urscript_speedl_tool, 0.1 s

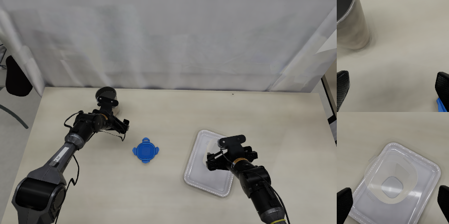R 197 781 259, -12 80 59, 98 -1 20, 99. L -214 862 422, 14 88 46, 94 3 -33, 99. Camera 992, 0 88 47, 100 -1 0

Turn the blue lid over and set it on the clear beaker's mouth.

speedl(in_tool([0.000, 0.000, 0.000, 0.00, 0.00, 0.00]), a=5) # right
rq_move(1) # right
speedl(in_tool([-0.049, 0.095, 0.023, -0.13, -0.12, 0.24]), a=5) # left
rq_move(1) # left
